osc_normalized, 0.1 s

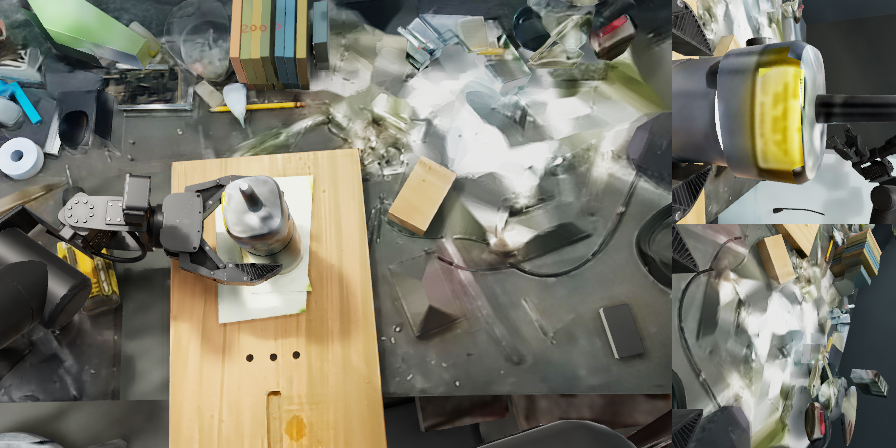R 257 -440 182, 73 31 -62, 37 -93 -2, 108. L 383 46 121, -19 -96 -19, -98 19 0, 93. Camera 168 25 824, 29 -6 -96, -20 -98 0

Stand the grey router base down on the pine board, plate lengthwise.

[0.000, 0.000, 0.000, 0.000, 0.000, 0.000, -1.00, 0.000, 0.000, 0.000, 0.000, 0.000, 0.000, -0.23]
